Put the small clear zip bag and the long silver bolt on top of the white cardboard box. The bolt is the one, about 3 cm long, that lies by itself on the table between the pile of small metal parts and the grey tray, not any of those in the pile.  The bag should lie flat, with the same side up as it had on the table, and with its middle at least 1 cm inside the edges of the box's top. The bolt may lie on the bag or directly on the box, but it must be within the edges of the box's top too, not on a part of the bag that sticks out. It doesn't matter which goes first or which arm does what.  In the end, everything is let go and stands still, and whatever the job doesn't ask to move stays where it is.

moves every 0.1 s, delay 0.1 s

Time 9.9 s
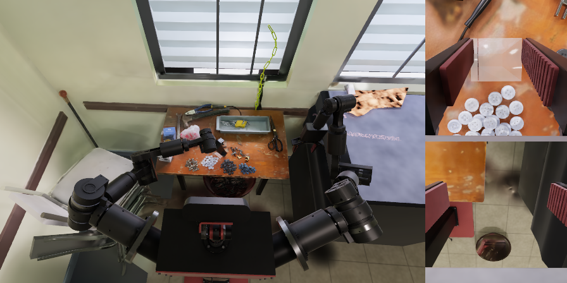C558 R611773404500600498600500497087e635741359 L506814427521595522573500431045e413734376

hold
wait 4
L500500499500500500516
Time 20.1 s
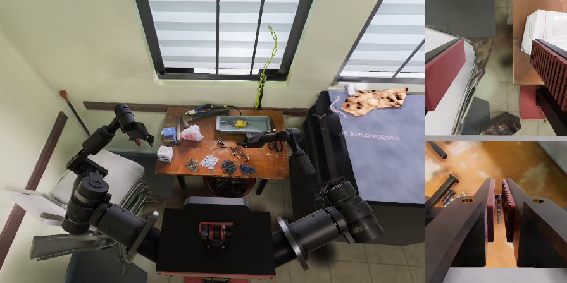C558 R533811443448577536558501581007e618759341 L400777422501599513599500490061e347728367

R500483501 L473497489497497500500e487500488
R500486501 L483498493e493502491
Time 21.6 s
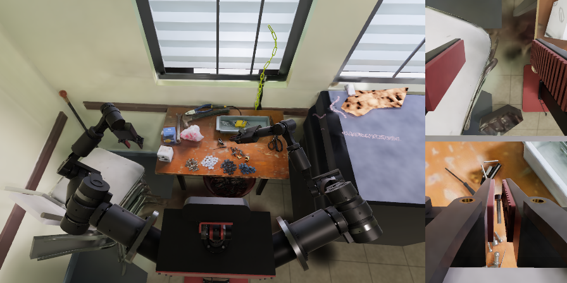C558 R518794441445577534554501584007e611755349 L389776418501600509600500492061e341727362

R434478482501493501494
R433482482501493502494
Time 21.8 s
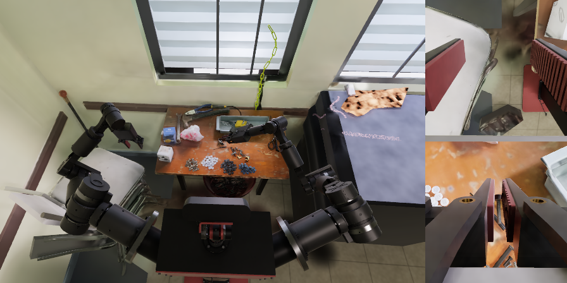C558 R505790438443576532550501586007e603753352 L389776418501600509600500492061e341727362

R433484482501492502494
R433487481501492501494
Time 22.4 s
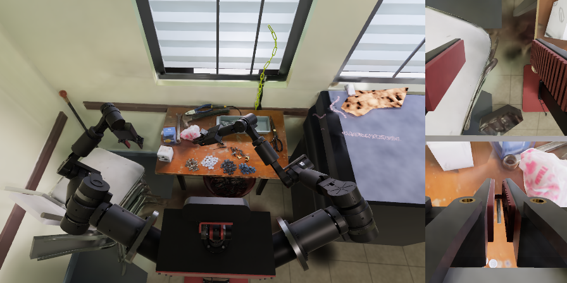C558 R464783429437574524536501593007e578744357 L389776418501600509600500492061e341727362

R431493480501493501494
R434495481500495501494
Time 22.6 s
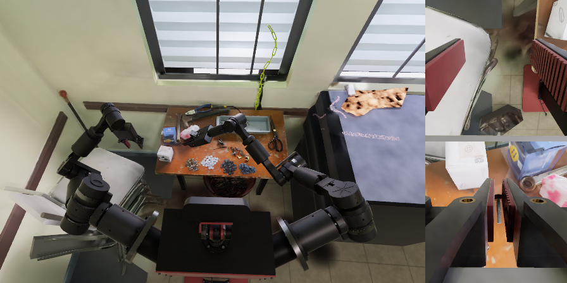C558 R451781426435573521532501595007e569739357 L389776418501600509600500492061e341727362

R438497481500495501494e464463504
R447502483500496501494e470464504
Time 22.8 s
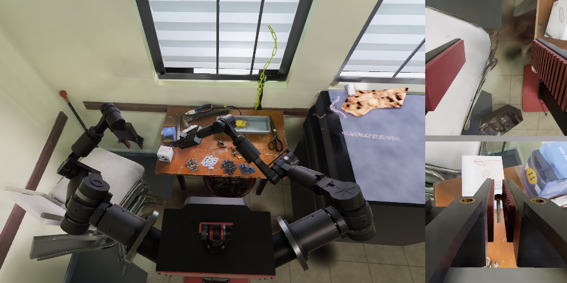C558 R437781423434573519528501596007e560733358 L389776418501600509600500492061e341727362

R457507488
R471514491
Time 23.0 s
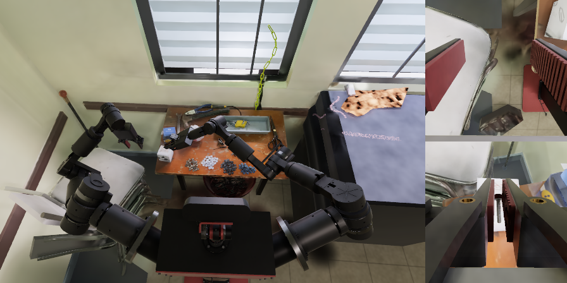C558 R427781421433572518526501597007e554726358 L389776418501600509600500492061e341727362

R482519493500499500494
R492516496e494490501
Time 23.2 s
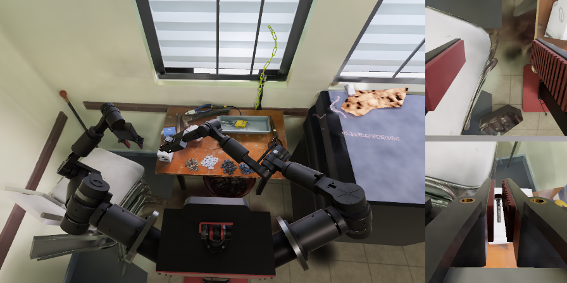C558 R421785419433572517525500597007e550722357 L389776418501600509600500492061e341727362

R497511498e500493504
R500505500
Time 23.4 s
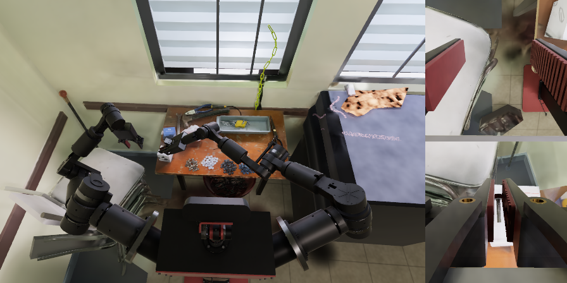C558 R420788418433572517525501597007e549721357 L389776418501600509600500492061e341727362

R501502501
hold
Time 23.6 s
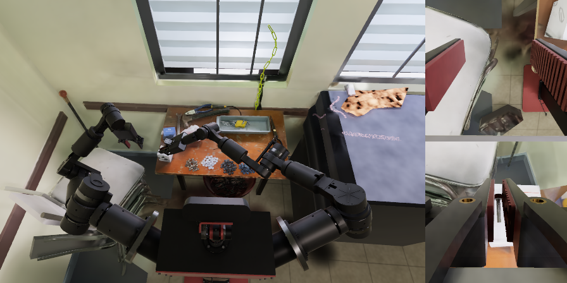C558 R420789418433572517525500597007e549720358 L389776418501600509600500492061e341727362

hold
R500502501
R499504501
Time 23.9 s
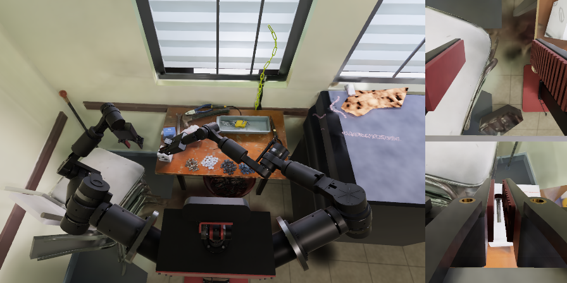C558 R420789418433572517525500597007e549720358 L389776418501600509600500492061e341727362

R499504501
R500503501
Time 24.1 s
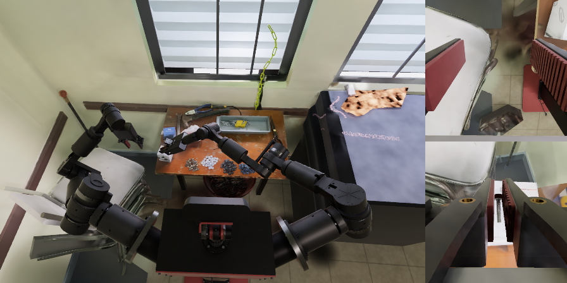C558 R421790419433573517525500597007e549720358 L389776418501600509600500492061e341727362

R500502501e500494504
Re501493505
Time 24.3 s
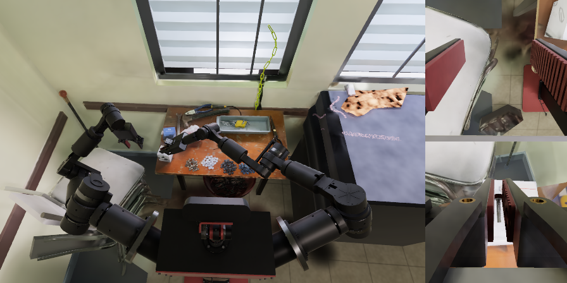C558 R421790419433572517525500597007e548720358 L389776418501600509600500492061e341727362

R499500499500500500514
R500500501500500500511
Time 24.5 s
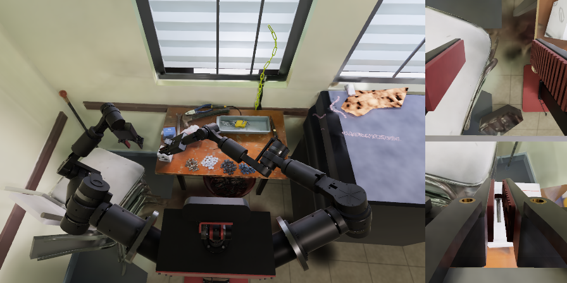C558 R420790419433572517525500597007e549719359 L389776418501600509600500492061e341727362

R500499500500500500509
hold
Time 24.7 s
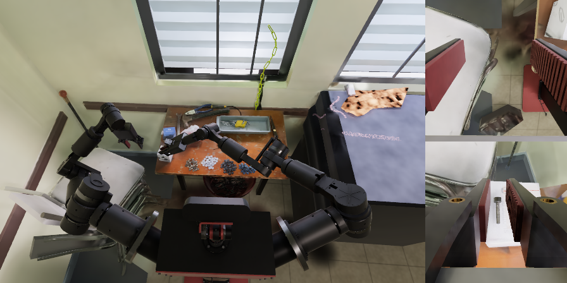C558 R420790419433572517525501597015e549718359 L389776418501600509600500492061e341727362

R501494500
R501490500
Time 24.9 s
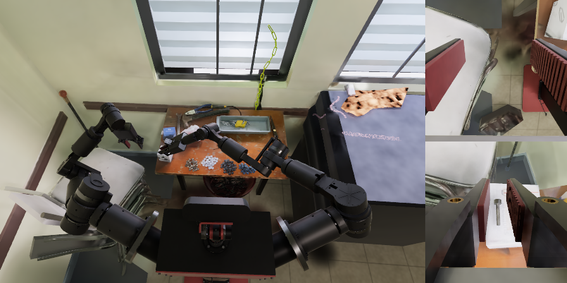C558 R420790419433572517525501597016e549718359 L389776418501600509600500492061e341727362

R507479499500499499540e514499513
R514471497500499499540e523502518
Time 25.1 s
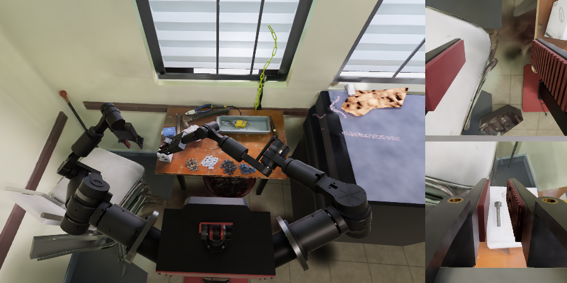C558 R421787418433572517525501597021e550718360 L389776418501600509600500492061e341727362

R520472498501499500540
R523477497501499500525
